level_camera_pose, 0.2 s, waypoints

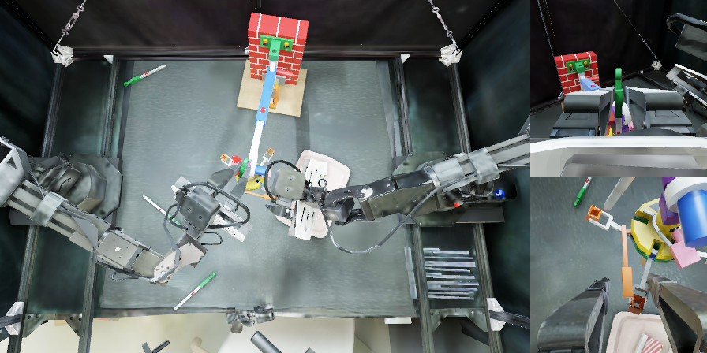R 22 663 113, -71 68 17, 23 0 97, 29. L -35 565 149, 56 15 81, 82 0 -57, 7. Camera 877, 1 97 23, 100 -1 0
R506666278429568517523500597029 L491641287556515581582500443007

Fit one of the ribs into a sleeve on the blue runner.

R505666278429568517523499597030 L491641287556515581582500443000
